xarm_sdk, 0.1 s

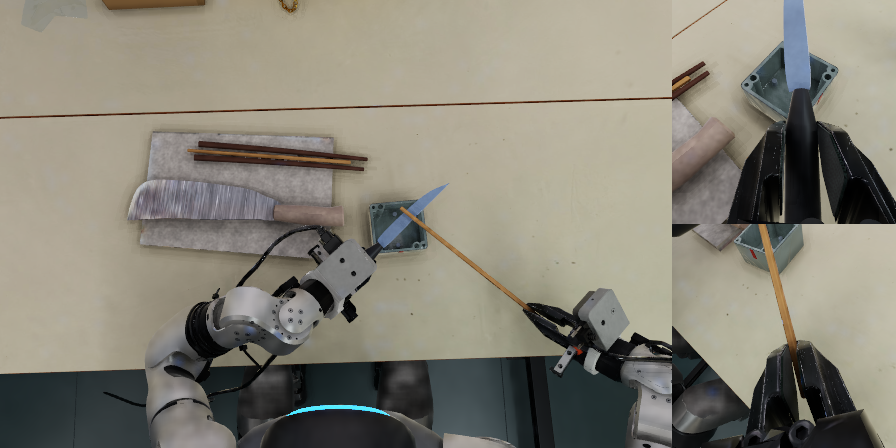R 163 -263 89, 51 65 -57, 79 -61 2, 6. L 236 -38 90, 52 -60 -61, -76 -65 -2, 20. Camera 148 4 850, 18 0 -98, -1 -100 0
right.set_servo_cartesian([162.8, -263.5, 88.7, 178.5, -55.5, 53.8])
right.set_gripper_position(63)
left.set_servo_cartesian([235.9, -37.5, 89.9, -178.6, -52.2, -50.9])
left.set_gripper_position(209)

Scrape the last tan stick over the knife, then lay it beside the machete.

right.set_servo_cartesian([201.8, -208.2, 96.3, 181.0, -58.1, 51.6])
right.set_gripper_position(29)
left.set_servo_cartesian([235.8, -37.5, 89.7, -178.5, -52.2, -51.0])
left.set_gripper_position(0)
